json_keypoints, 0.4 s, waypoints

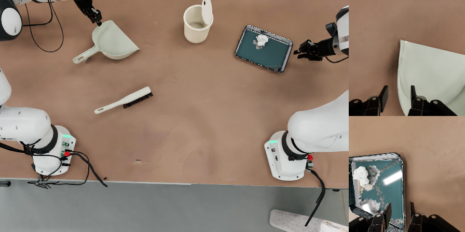R 450 -617 65, 21 52 -83, -31 -77 -56, 34. L 593 380 80, -15 -19 -97, -55 -80 24, 40. Camera -190 -8 1175, 27 -1 -96, 2 -100 1
{"right": {"points": [424.7, -678.8, 165.1, 458.1, -595.8, 80.6, 441.3, -637.4, 50.4]}, "left": {"points": [610.9, 402.6, 196.5, 576.0, 355.9, 87.4, 609.2, 404.0, 72.8]}}

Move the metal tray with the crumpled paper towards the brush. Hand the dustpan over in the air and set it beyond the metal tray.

{"right": {"points": [427.2, -671.8, 152.2, 460.5, -588.8, 67.7, 443.7, -630.7, 37.4]}, "left": {"points": [611.2, 400.4, 179.1, 578.1, 353.8, 69.4, 611.7, 402.0, 55.4]}}
